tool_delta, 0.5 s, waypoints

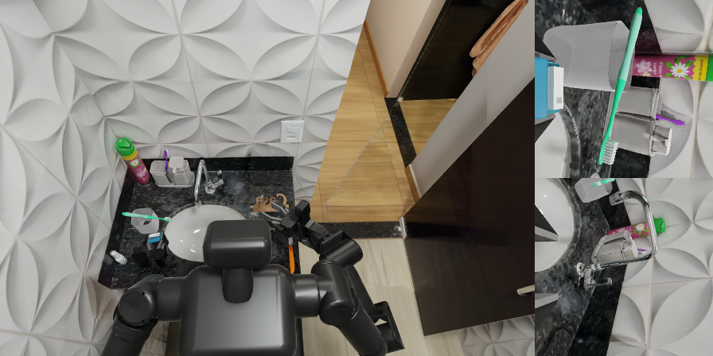R 29 1044 489, -77 25 59, 63 14 76, 50. L -400 1172 433, -16 29 94, 98 -9 20, 45. Camera 1223, 2 86 52, 100 -2 0

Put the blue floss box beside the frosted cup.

R500500500500500500499 L472455498506502509493
